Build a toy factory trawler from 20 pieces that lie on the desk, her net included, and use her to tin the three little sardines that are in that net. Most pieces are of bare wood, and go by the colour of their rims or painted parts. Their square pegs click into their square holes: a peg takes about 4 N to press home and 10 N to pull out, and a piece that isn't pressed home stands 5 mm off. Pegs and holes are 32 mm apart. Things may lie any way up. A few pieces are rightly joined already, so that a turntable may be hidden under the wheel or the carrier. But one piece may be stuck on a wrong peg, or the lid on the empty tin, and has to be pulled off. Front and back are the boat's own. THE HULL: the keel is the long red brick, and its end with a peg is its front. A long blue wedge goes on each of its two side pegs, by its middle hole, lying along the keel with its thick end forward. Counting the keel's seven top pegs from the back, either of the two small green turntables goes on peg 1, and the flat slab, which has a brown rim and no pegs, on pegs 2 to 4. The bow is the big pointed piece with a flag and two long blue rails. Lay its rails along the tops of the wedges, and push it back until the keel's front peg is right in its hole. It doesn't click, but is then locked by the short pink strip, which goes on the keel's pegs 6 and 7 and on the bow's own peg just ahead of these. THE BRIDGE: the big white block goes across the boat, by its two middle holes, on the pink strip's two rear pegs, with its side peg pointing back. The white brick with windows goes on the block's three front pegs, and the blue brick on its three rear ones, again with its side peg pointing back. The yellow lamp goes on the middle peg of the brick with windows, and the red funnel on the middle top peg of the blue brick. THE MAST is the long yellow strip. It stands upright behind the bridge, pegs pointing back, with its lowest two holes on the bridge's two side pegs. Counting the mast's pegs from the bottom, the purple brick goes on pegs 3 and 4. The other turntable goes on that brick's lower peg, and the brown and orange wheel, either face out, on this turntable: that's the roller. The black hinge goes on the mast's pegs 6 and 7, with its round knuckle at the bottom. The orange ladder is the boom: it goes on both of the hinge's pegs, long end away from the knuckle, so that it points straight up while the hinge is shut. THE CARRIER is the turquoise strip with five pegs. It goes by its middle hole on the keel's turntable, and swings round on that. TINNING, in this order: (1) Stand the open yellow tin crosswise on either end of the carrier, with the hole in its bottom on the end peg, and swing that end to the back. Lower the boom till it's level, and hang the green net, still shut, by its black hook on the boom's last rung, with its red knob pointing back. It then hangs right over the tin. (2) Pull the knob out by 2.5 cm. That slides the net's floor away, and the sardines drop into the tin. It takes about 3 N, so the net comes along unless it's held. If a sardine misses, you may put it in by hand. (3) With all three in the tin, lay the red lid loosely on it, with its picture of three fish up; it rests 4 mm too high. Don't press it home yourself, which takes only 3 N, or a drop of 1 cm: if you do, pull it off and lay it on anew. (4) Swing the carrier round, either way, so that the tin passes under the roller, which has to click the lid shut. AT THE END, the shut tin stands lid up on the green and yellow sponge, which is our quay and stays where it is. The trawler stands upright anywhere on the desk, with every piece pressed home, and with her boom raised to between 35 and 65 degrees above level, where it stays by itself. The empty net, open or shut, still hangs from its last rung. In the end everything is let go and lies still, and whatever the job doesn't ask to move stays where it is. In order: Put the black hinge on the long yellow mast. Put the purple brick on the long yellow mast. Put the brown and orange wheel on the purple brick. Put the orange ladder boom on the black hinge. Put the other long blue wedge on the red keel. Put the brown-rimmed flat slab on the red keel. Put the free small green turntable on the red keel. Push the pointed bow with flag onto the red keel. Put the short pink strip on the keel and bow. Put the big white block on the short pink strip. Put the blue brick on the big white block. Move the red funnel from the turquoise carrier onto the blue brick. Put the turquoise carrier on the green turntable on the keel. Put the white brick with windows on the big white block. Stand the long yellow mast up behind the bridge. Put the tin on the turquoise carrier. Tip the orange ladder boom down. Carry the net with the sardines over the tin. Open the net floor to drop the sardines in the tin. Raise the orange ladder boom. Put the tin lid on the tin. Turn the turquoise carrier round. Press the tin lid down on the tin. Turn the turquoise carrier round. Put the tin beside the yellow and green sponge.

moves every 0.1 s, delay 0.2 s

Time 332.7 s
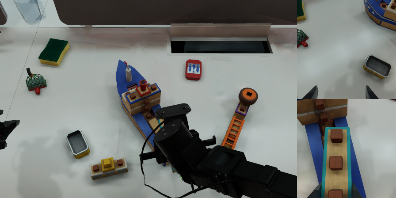C556 R512653327488572569598499518031 L420634330539564566586500449051

R504514498499505498490
R503511498499503498490
R503509499
R502510500
